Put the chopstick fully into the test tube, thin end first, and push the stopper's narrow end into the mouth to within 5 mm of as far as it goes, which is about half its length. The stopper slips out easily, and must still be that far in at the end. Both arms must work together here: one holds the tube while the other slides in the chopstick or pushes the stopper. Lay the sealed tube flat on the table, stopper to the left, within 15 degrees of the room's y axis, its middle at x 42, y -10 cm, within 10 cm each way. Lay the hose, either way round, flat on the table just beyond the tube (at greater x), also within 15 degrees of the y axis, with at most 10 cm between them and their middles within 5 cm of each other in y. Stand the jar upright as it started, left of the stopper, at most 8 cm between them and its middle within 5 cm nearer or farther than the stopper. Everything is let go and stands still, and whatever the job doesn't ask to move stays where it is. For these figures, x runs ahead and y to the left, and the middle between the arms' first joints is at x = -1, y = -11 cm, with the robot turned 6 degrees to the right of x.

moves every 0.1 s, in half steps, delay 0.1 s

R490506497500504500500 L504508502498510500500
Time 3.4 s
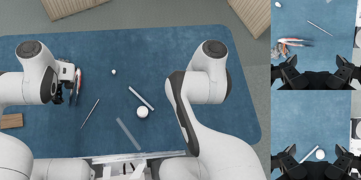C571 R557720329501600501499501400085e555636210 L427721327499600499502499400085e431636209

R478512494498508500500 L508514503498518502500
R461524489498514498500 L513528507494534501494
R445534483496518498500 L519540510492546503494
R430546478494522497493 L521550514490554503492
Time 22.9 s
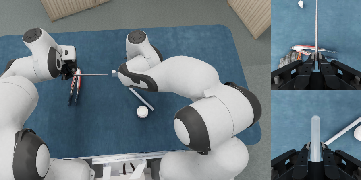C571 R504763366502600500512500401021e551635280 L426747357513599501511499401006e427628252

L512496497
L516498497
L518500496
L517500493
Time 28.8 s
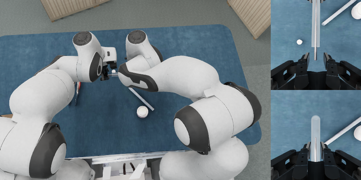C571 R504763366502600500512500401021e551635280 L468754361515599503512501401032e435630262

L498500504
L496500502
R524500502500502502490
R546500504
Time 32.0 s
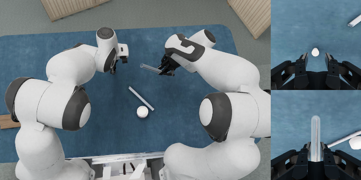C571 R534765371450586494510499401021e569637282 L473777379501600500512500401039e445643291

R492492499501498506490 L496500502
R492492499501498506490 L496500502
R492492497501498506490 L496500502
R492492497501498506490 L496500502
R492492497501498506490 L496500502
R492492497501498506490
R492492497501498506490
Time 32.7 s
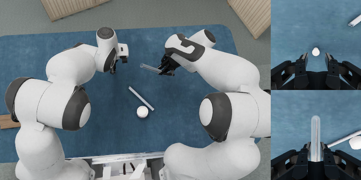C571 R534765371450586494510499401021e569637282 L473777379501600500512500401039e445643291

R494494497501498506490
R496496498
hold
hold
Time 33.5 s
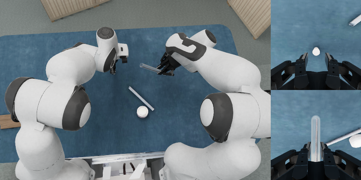C571 R533764371447585494511500401021e569637282 L473777379501600500512500401039e445643291

hold
L500506500
L500512500
L500514500
L500518502
L500520504
L500518504
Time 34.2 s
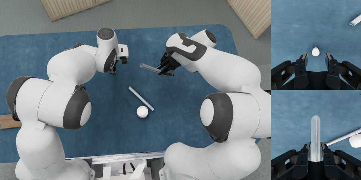C571 R533764371447585494511500401021e569637282 L472779379500600499512499401039e445644292

L500518504
L500518504
L500518504
L500518504
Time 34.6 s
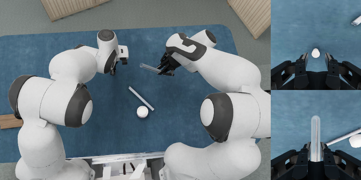C571 R533764371447585494511500401021e569637282 L472782379500600499512499401039e446645293

L500520504
L500518504
L500518504
L500518504
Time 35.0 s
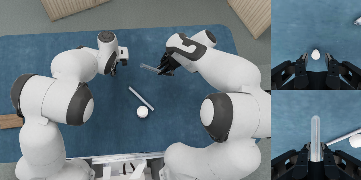C571 R533764371447585494511500401021e569637282 L472785379500600499512499401039e446646295

L500516504
L500512504
L502506504
L502502504
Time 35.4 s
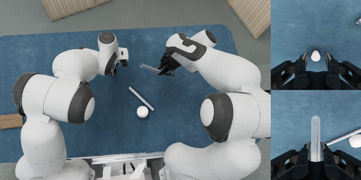C571 R533764371447585494511500401021e569637282 L472787379500600499512499401039e447647296

L502500504
hold
hold
hold
hold
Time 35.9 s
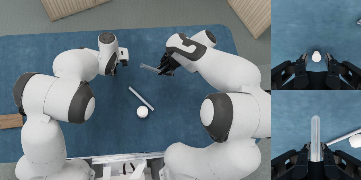C571 R533764371447585494511500401021e569637282 L472787380500600500512500401039e447647296

hold
hold
L500500500500502500461
L500500500500502500461
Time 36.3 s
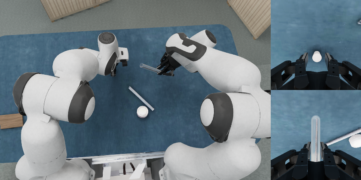C571 R533764371447585494511500401021e569637282 L472787380500600500512500401037e447647296

L500500500500502500464
L500500500500502500473
L500500500500502500481
L500500500500502500481
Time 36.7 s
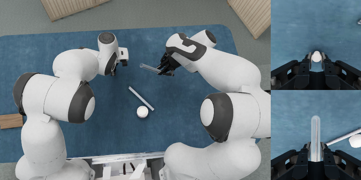C571 R533764371447585494511500401021e569637282 L472787380500600500512500401019e447647296

L500500500500502500481
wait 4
L500480498
L500460498
L504420496500500496490
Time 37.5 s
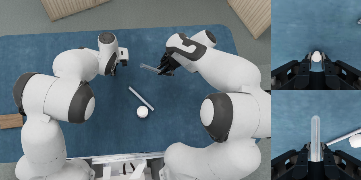C571 R533764371447585494511500401021e569637282 L472787380500600500511500401019e446647296

L507382489501500492490
L516354473500500478490
L526340458499500466490
L531346442500500456490
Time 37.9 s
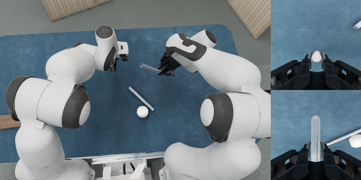C571 R533764371447585494511500401021e569637282 L475774383506600503511503401019e444643290

L532360430500500452490
L535370425500500450490
L539378425500502448490
L540378427500502448490
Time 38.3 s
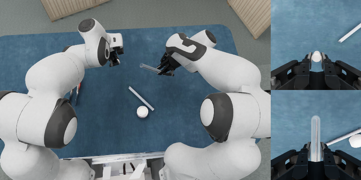C571 R533764371447585494511500401021e569637282 L480754379530595506512502401019e438635277

L542378429501502446490
L546378430503502446490
L548380432503502446490
L553414438502504456490
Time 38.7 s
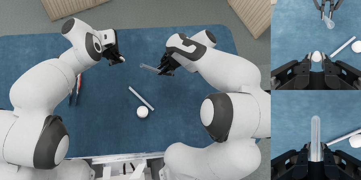C571 R533764371447585494511500401021e569637282 L486737374553584508512502401019e436631266

L553448448501504466490
L550476456500502474490
L547492464498502480490
L543500468497502486490
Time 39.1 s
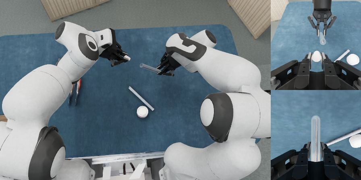C571 R533764371447585494511500401021e569637282 L492729371566575510512502401019e435629260

L536504473497502490490
L532506479497502492490
L530510482499502492490
L529512484499500494490
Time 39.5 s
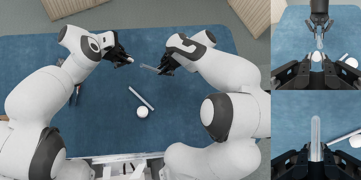C571 R533764371447585494511500401021e569637282 L496730369568573509511501401019e435629260

L529512486499500494490
L525508488
L521504490
L517500491
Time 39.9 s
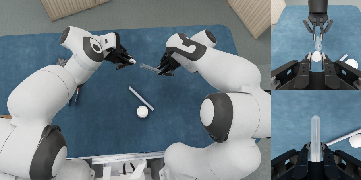C571 R533764371447585494511500401021e569637282 L498732368569572508511500401019e436629261

L515498491
L511498491
L507500493
L501500494
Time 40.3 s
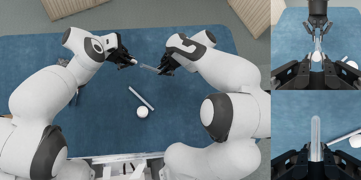C571 R533764371447585494511500401021e569637282 L500732368570571508511500401019e436630262

L501502494
L501502494
L501502494
L501502494
L501502494
L501500494
L498500496
L498498496
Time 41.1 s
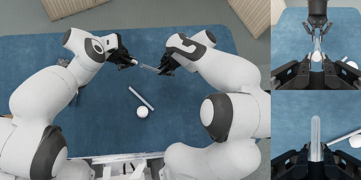C571 R533764371447585494511500401021e569637282 L500732367570571508511500401019e436630262

L496496498
L498496498
L498496498
L498496498
L498496498
L498496498
L498496498
L498496498
L498496498
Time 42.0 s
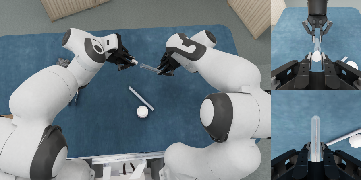C571 R533764371447585494511500401021e569637282 L500732367570571508511500401019e436630262

L498496498
L502502496
L506506497
L508508497
L510512499
L512514501
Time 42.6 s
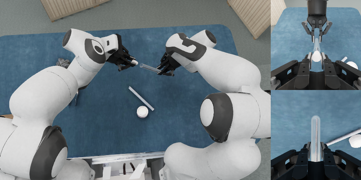C571 R533764371447585494511500401021e569637282 L500732367570571508511500401019e436630261

L510514503
L512516503
L514520505
L514520505
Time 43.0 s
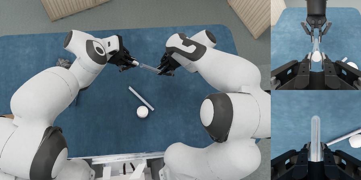C571 R533764371447585494511500401021e569637282 L501733366570571508511500401019e436630261

L511518507
L509516507
L507512507
L507510507
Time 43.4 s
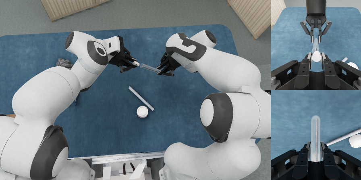C571 R533764371447585494511500401021e569637282 L502734366570571508511500401019e437630262

L507510507
L507510507
L507510507
L507508507
L505506508
L503500508
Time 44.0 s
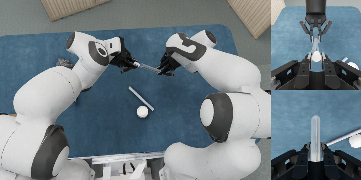C571 R533764371447585494511500401021e569637282 L503736366570571508511500401019e437630263

L501498510
L501496510
L501496510
L501496510
L501496510
L501496508
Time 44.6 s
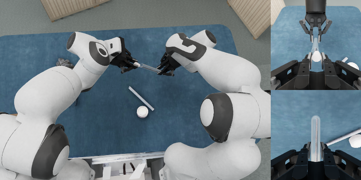C571 R533764371447585494511500401021e569637282 L503736366570571508511500401019e437630263

L499498506
hold
hold
hold
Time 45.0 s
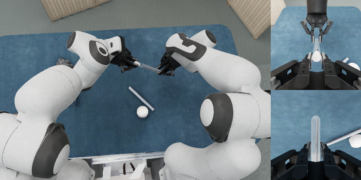C571 R533764371447585494511500401021e569637282 L503736367570571508511500401019e437630264

hold
L504502500
L508506501
L512512501
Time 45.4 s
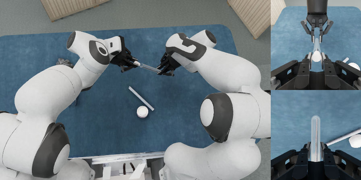C571 R533764371447585494511500401021e569637282 L503736367570571508511500401019e437630264

L514514501
L510512503
L506508503
L502504504
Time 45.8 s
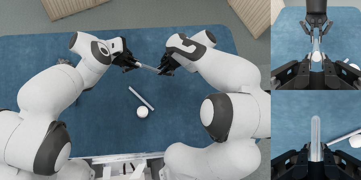C571 R533764371447585494511500401021e569637282 L505737367570571508511500401019e438631265

hold
hold
hold
hold
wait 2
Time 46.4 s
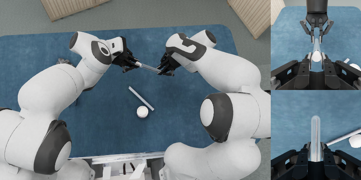C571 R533764371447585494511500401021e569637282 L505738367570571508511500401019e438631266

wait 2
L504502498
L506504499
L508506499
L510508499
L510510499
L512510499
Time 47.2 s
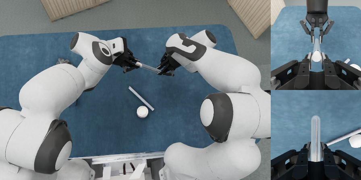C571 R533764371447585494511500401021e569637282 L505739367570571508511500401019e438631266

L514512501
L516512501
L516514501
L518514504
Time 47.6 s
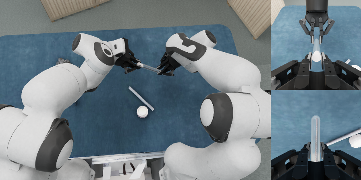C571 R533764371447585494511500401021e569637282 L507740367570571508511500401019e439631267

L518516504
L518516502
L520518502
R496498500 L522522500
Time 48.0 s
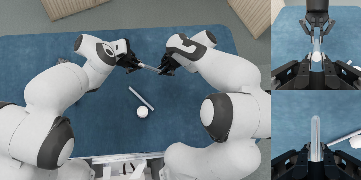C571 R534764371448585495511500401021e569637282 L508741368570571509512501401019e439632269

R494498499 L520520500
R492496499 L500500500500500500490
R490496499 L500500500
R488496499
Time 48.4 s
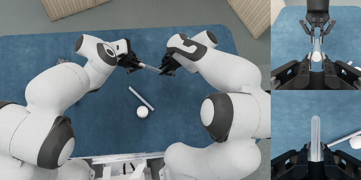C571 R534765371448585495510500401021e569637282 L509741368570571509512501401019e439632269

R488496499
R488496499 L500500500500500500533
R490496499 L500500500500500500533
R490496499 L500500500500500500533
R498498502 L500500500500500500524
